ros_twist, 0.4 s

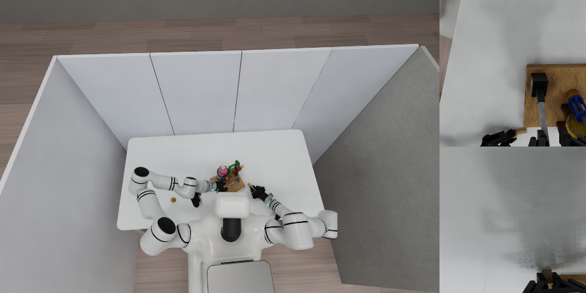R 317 -188 18, 71 47 -53, -56 83 -2, 11. L 296 -15 127, 25 -52 -82, 91 42 1, 23. Camera -120 43 1356, 48 -3 -88, -4 -100 1

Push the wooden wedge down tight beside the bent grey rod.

right_twist: {linear: {x: 0.000, y: 0.000, z: 0.000}, angular: {x: 0.00, y: 0.00, z: 0.00}}
right_gripper: {position: 0.000}
left_twist: {linear: {x: 0.006, y: -0.016, z: -0.032}, angular: {x: 0.00, y: 0.01, z: 0.00}}
left_gripper: {position: 0.022}
